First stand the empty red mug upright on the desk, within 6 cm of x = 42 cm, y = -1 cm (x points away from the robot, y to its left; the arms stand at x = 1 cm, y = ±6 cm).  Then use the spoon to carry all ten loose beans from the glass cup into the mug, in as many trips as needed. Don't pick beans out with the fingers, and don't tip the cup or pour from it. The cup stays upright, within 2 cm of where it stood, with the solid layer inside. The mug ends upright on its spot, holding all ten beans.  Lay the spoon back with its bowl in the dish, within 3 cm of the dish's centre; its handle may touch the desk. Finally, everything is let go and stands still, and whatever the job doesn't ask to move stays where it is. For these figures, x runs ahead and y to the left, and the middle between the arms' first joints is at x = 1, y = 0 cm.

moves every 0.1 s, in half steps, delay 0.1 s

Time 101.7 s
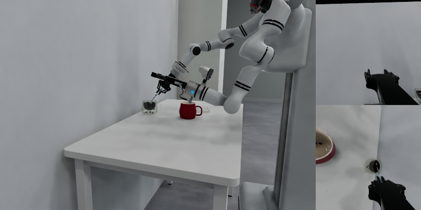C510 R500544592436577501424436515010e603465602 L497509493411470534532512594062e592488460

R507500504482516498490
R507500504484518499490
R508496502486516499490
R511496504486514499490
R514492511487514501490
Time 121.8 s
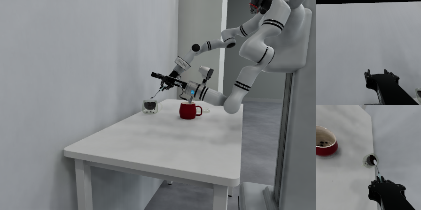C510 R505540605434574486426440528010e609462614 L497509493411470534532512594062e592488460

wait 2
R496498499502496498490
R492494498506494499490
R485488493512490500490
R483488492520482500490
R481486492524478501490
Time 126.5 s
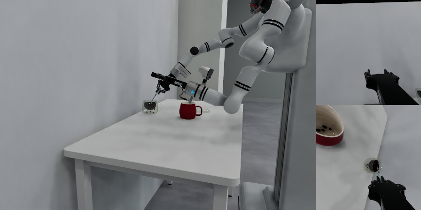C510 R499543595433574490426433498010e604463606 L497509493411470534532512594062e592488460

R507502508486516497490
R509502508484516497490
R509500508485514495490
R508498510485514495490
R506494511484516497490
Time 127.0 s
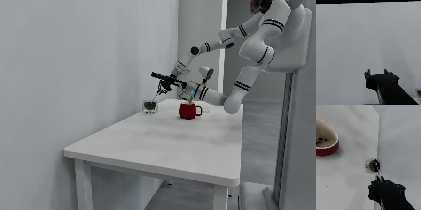C510 R501544596435575489424436516010e605464607 L497509493411470534532512594062e592488460

R505492515486512497490
R506490520490508498490
R509488526492506498490
R511488525
R510490522498504500490
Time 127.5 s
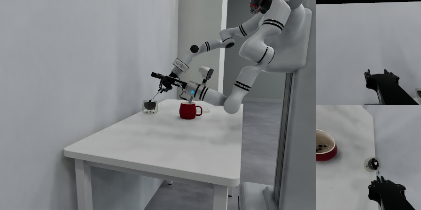C510 R503542600436575486425440528010e606463610 L497509493411470534532512594062e592488460

R505494513
R505496513
R507496514
R509496516
R507496514
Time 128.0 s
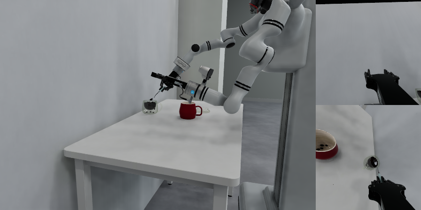C510 R504540602435575486425441529010e608462613 L497509493411470534532512594062e592488460

R506498511
R506498509
R505498507
R501500506
hold
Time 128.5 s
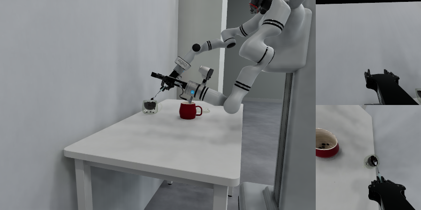C510 R505540604435575486425441529010e610462615 L497509493411470534532512594062e592488460

hold
hold
hold
R508498500495498503490
R516496501491498504490
R536500501489496504490
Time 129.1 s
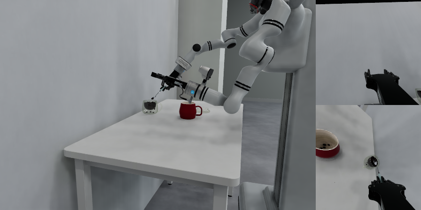C510 R507539603434573483426440529010e613464617 L497509493411470534532512594062e592488460

R550500494487492503490
R564504485487490501490
R569504482490488500490
R554504485494490501490
R550500484496490501490
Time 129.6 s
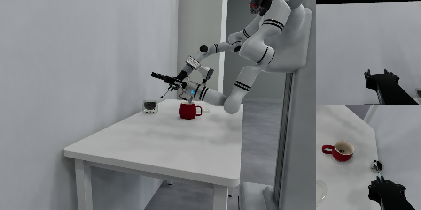C510 R520539598435570469424441527010e625468623 L497509493411470534532512594062e592488460

R557496471498484502490
R549500480498488500490
R545494481504486499490
R547484469508478500490
R547480463516474499490
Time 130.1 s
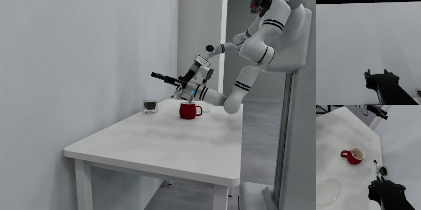C510 R532536589440569460422440514010e633467628 L497509493411470534532512594062e592488460

R541480468525476499490
R538480463531478500490
R539482461535482501490
R535488458538486504490
R529492461542492505490
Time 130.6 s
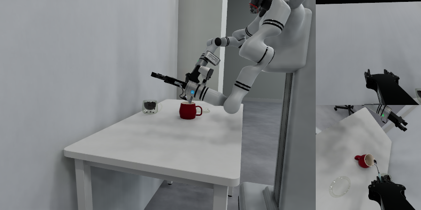C510 R544532578447579471420441486010e630462629 L497509493411470534532512594062e592488460

R516496461542494505490
R505496458540494506490
R498498459540496506490
R497498456540496504490
R495496454538496504490
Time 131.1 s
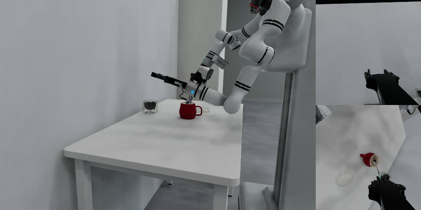C510 R547533570445583501422449464010e616466617 L497509493411470534532512594062e592488460

R496498458534496505490e440522404
R498500469522496503490e469518432
R503504474518498502490
R502504482522500503490
R501502478520498502490
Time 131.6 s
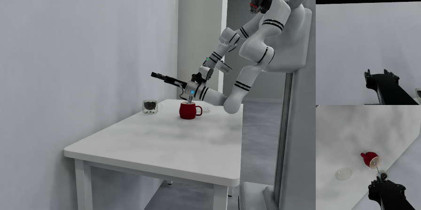C510 R546533564443580520424457452010e605469599 L497509493411470534532512594062e592488460

R500500480516498501490
R501502484518500502490
R501502484522500503490e476486440
R501502484518498502490e478482448
R498496489514496501490
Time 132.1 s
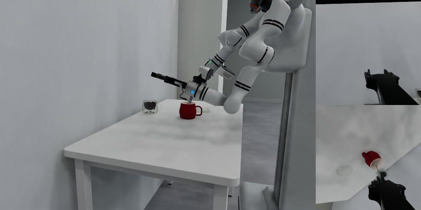C510 R547534561442575531424463446010e600468587 L497509493411470534532512594062e592488460

R498496500512500500490
R500498502506500501490
hold
hold
hold
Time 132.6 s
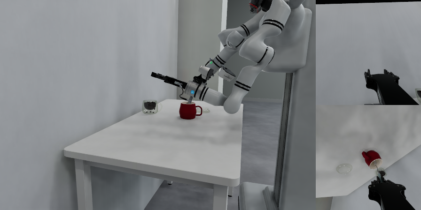C510 R546533560441573535425466444010e599467582 L497509493411470534532512594062e592488460

hold
R502490509498504502490
R505478513494506501490
R504466521487510503490
R502458531482516507490
R491462541480522508490e494472550
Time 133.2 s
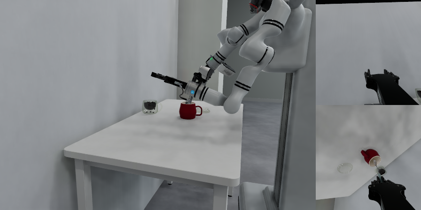C510 R547527563441574533422459453010e599466588 L497509493411470534532512594062e592488460

R482468547476524509490e498472557
R459480549480520510490
R446496552482518508490
R460502537487514505490
R460504535491512506490
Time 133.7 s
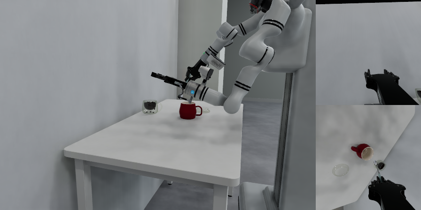C510 R538523574441575530419447475010e600462599 L497509493411470534532512594062e592488460

R448510534489510506490
R442508541491510506490
R445508540491510504490
R443510537491510504490
R441510539491510506490
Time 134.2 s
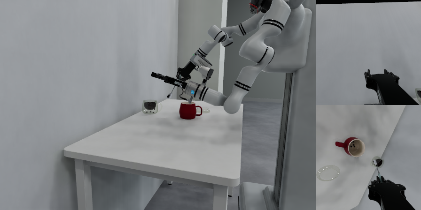C510 R524525583440575529420441487010e601461603 L497509493411470534532512594062e592488460

R441512537491510506490
R441514537491510504490
R447512530491508504490
R446520522489508506490
R445530521489510506490
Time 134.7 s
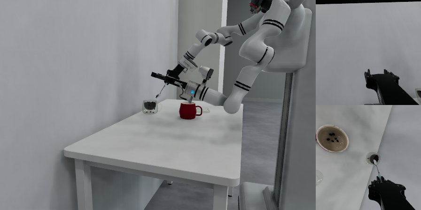C510 R509529593439574528423437499010e601461602 L497509493411470534532512594062e592488460

R467522510493506505490
R479522492495502503490
R475532491493504503490
R478530487
R485524476
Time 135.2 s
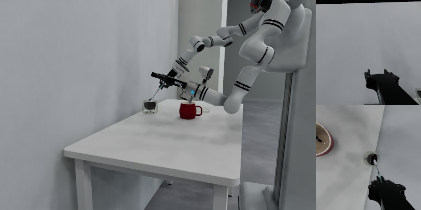C510 R502537595439574528424435507010e599462596 L497509493411470534532512594062e592488460

R489518475
R490512478
R492506480
R495506483
R498506489
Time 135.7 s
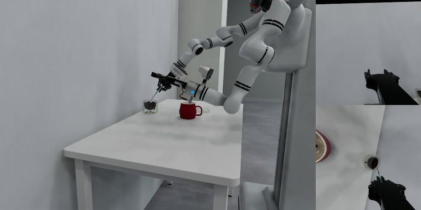C510 R500539592438574527425435506010e597463591 L497509493411470534532512594062e592488460

R502506492
R501508494
R501508496
R502506492
R500504490
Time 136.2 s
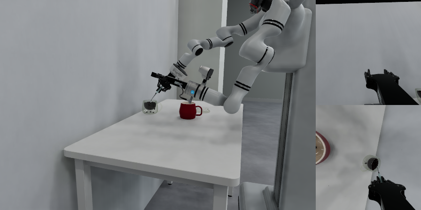C510 R500540591438574527425434506010e597463589 L497509493411470534532512594062e592488460

R497504485
R495504483
R497504483496498499490
R499506485494498499490
R499506496492498500490
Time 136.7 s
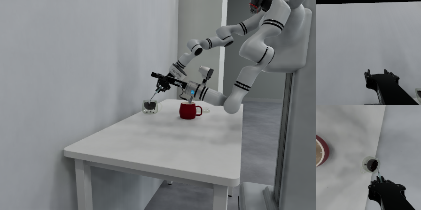C510 R499540589438574526425434506010e597462587 L497509493411470534532512594062e592488460

R499506506490498500490
R500508512486498499490
R501508513484498499490
R503508513482500500490e507494536
R504508511482502500490e508496532
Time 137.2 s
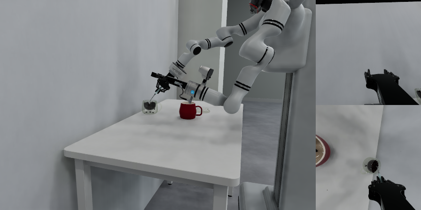C510 R498542590437576515424436512010e598463593 L497509493411470534532512594062e592488460

R504506509482506500490
R507506508482510500490
R507506504484510501490
R508506500484512501490
R511504494485516503490
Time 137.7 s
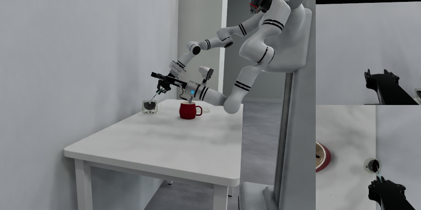C510 R500543592438578508426439528010e601464599 L497509493411470534532512594062e592488460

R514502493487518503490
R513504495491518504490
R513504495491520504490
R514500491491518504490
R515496495491516504490
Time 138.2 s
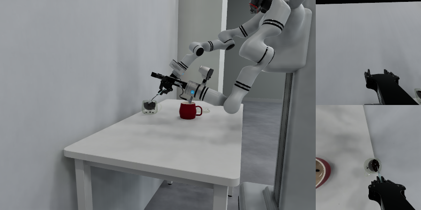C510 R503543590436576512436440548010e604467601 L497509493411470534532512594062e592488460

R520494502493514503490
R523492509493512503490
R522490513495506503490
R521494517
R518496514500504500490
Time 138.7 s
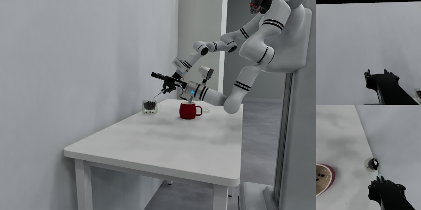C510 R508541591436575513442441556010e608470604 L497509493411470534532512594062e592488460

R512496509
R509496504
R511498506
R512498509
R511498506
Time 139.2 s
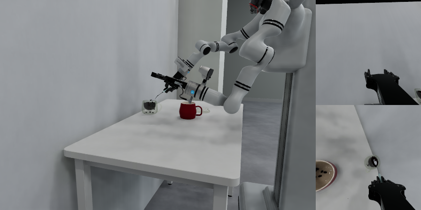C510 R511540593436575514442441556010e610471607 L497509493411470534532512594062e592488460

R507498506
R507498504
R504498503
hold
hold
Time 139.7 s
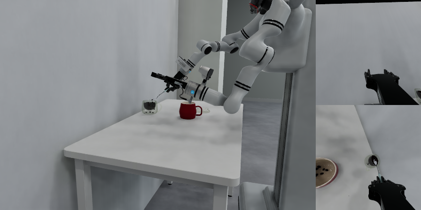C510 R513540594436575514443441556010e612471609 L497509493411470534532512594062e592488460

hold
R505498507500496502490
R508496512497492504490
R512496519495486505490
R514494521495478505490
R516494522495472505490
